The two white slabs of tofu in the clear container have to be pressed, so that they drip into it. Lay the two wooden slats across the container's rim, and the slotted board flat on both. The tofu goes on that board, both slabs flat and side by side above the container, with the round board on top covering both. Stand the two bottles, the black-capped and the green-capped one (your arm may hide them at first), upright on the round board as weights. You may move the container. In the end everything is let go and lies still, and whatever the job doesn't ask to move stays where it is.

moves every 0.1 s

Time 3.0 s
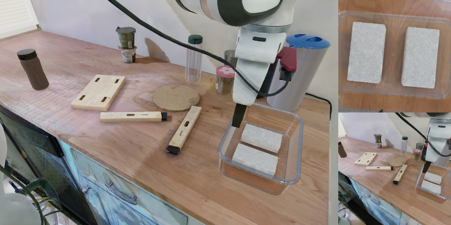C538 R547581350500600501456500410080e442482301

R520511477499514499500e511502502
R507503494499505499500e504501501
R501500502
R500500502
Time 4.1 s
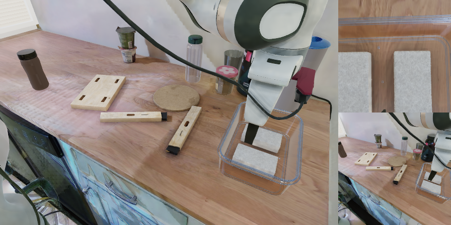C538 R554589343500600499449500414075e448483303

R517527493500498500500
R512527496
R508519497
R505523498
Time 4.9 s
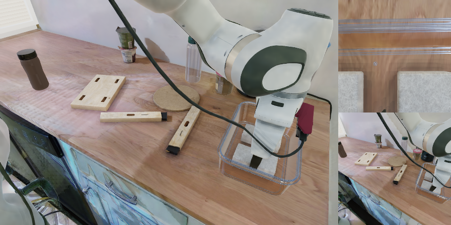C538 R559608341501600499451500413074e459488307

R499516500
R501516501
R501506501501500500471
R500500500501500500471
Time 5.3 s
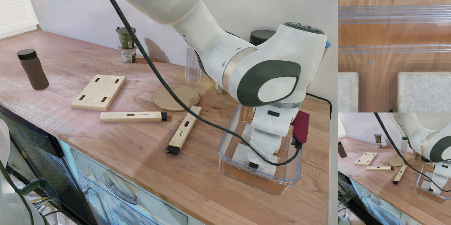C538 R559613341501600500451500413055e461489308

R500499500501500500485
hold
hold
hold
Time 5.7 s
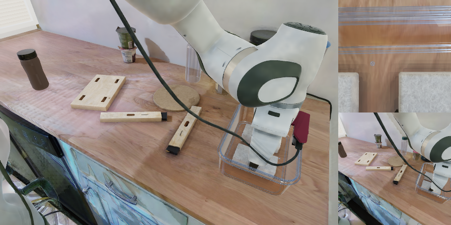C538 R559612341501600500451500413049e461489307

R500486500500500500507
R500474500
R498461500
R497459500
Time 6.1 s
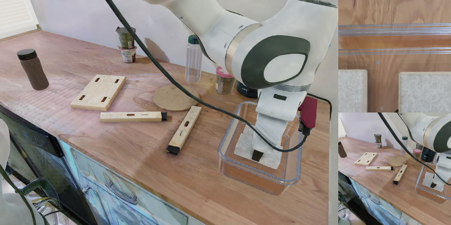C538 R559601342501600501451501413049e456486305

R492464504
R488468508
R480467514
R476464516
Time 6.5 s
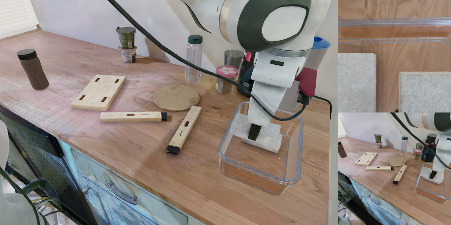C538 R553586346501600501451501413049e448483303

R484478509
R495496501
R503507497
R503502500
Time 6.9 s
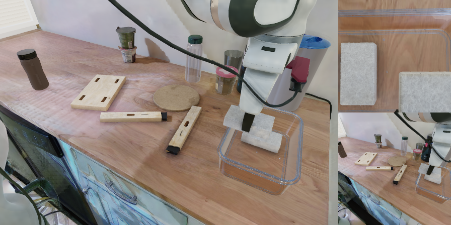C538 R550583347501600500451501413049e445482302

R501498501
hold
hold
hold
R498501505500498500500e501500501
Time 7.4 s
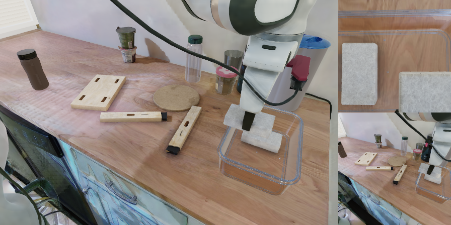C538 R550582348501600500451500413049e445482303

R492503520500492501500e501501504
R483505542500485501500e502501508
R472508561500478500500e502502512
R461509574500473500500e500502514
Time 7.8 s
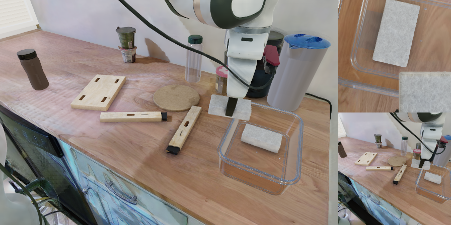C538 R540585368500600500477500403049e445483306

R449511581500468500500e498502517
R436512586500464500500e497503519
R423513586501462500500e494503521
R411513581501460500500e489503522
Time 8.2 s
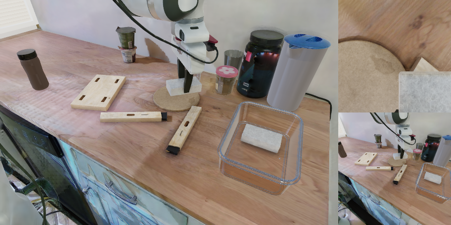C538 R509590405500600500533500406049e442484314

R403513572501460500500e486503522
R395514563500459500500e484504522
R390513553500460500500e482504520
R396512540500464500500e482504517
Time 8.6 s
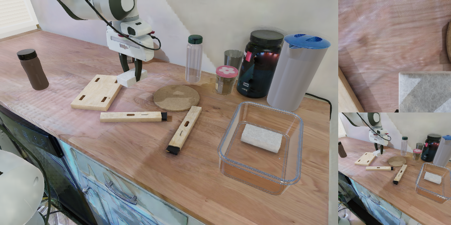C538 R462595430500600499582500443049e435485322

R407510527501467500500e482503513
R416509517501471500500e483503510
R429507510501477500500e485502507
R451505504500484500500e489502505
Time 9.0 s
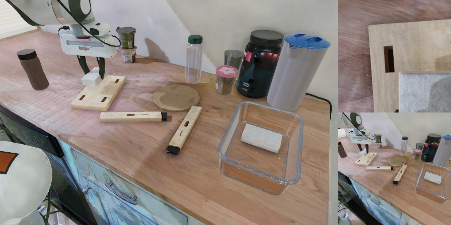C538 R427599436500600500598500480049e428486326

R474503502500491500500e494501504
R493501502500497500500e499501502
R502500502
R502501501
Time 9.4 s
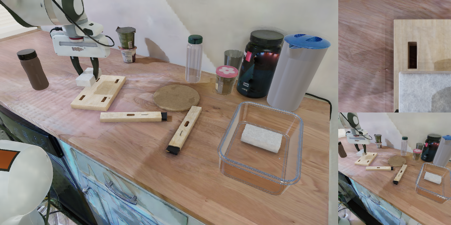C538 R423599436500600500599500485049e427487327

hold
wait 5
R499509500
R499518500
R499521500
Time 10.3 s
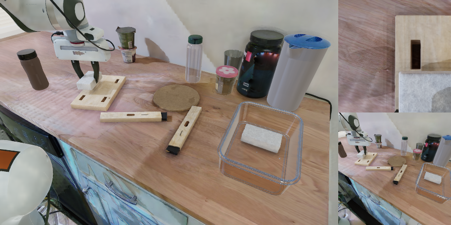C538 R423604436500600500599500486049e427488329

R500515501
R501507500
R500506499
R500504499500500500514
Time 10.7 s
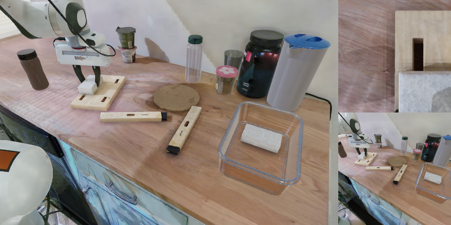C538 R423608437500600500599500486052e427488331

R500502500500500500512
R500500500500500500505
hold
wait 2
R500490499
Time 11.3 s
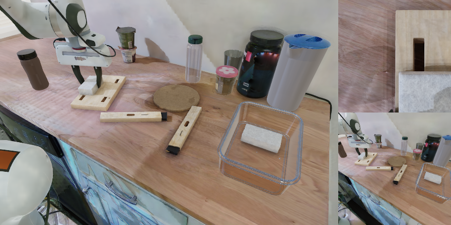C538 R423608437500600500599500486060e427488330

R501481499
R503471497
R506470495
R511473493
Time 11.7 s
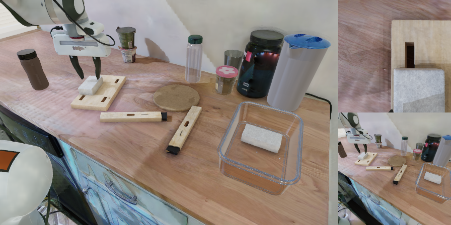C538 R425597436500600500599500486060e427486326

R514474492
R509485494
R501495497
R497503499
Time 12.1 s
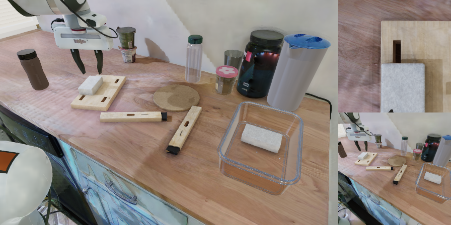C538 R428592434500600500599500486060e428485322

hold
hold
hold
R507499501500503500500e501500499
R526498502500510500500e505500501
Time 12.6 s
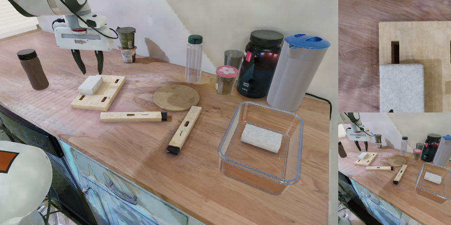C538 R430592434500600500598500481060e429485322

R553497502500519500500e511501502
R578496499500527500500e516502503
R595495494500533500500e519503504
R607494484499538501500e523504503
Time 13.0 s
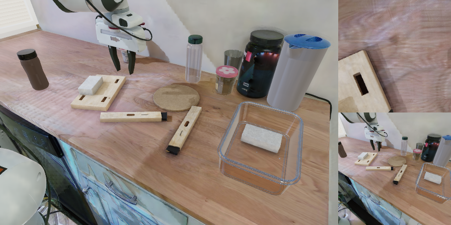C538 R466590432500600501580500440060e436486322

R617493472499542501500e526504501
R622493458499544500500e528505498
R619493445499545500500e528504494
R612492434500545500500e528504491
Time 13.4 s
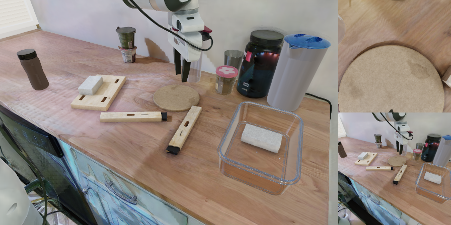C538 R519586411500600500522500402060e448487320

R602492426500543500500e527504488
R587493423500539501500e524504487
R570494428500534501500e521504487
R554495437499528500500e517504489
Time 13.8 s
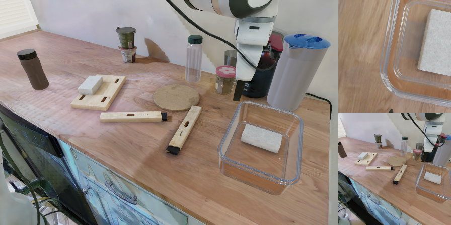C538 R555583378500600501464501407060e457489315

R536496452499521500500e511502491
R519497474499512500500e506502495
R506499492500503500500e503501499
hold
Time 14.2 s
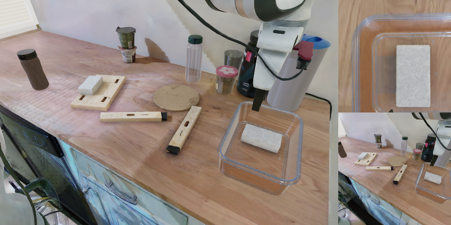C538 R563582367501600500451500413060e460489312

R499501502
hold
hold
R508512496500500500514
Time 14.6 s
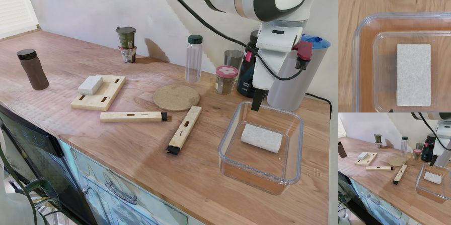C538 R563583368501600500451500413064e460490312

R516524491500500500514
R520529489500500500506
R516528493
R512527496
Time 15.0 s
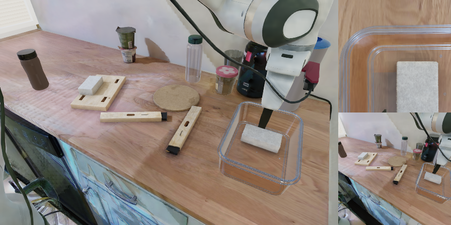C538 R569595364500600500451500413073e466493314

R507519497
R505522498
R501526500
R501522500
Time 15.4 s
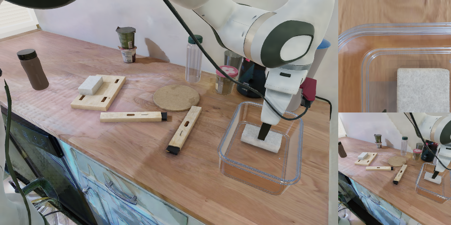C538 R571605363500600500451500413073e470496315

R502518500
R500512500
R499516500
R501516500
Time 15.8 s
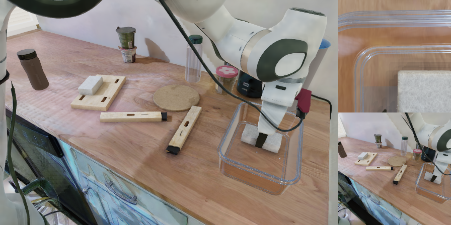C538 R571612363500600500451500413073e472498317

R501506501500500500472
R500499500500500500472
R500499500500500500486
hold
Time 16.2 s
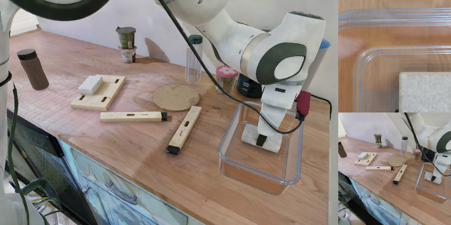C538 R571613363501600500451500413048e472498317

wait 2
R499487500
R499475500
R499463500
R498461500
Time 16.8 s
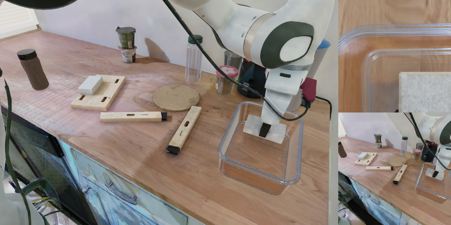C538 R571601363501600500451501413049e469495315

R497464501
R494466503
R490465505
R487463506
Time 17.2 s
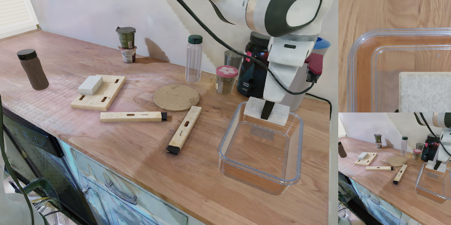C538 R568586365501600500451501413049e464492313

R492477503
R498495500
R503506499
R503503500
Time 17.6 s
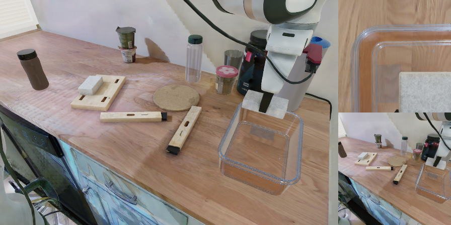C538 R567583365500600500451500413049e462490313

R501498500
hold
hold
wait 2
R496501506500497500500e500500502
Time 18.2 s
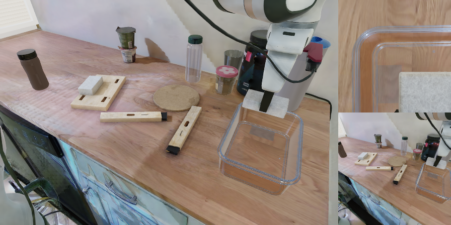C538 R567583366501600500452500412049e462490313

R484504524500489500500e496499505
R465507548500479500500e490498510
R446510566500470500500e484497514
R430512574500463500500e479495515
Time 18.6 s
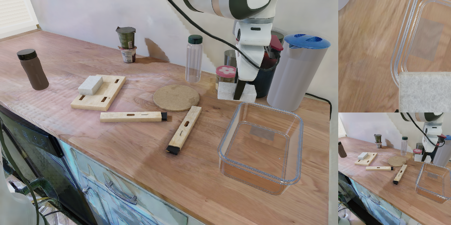C538 R548586388500600500488500401049e457489317

R416515576500458500500e475495514
R402516574501454500500e472495513
R392516566501452500500e470494509
R388515553501452500500e470494505
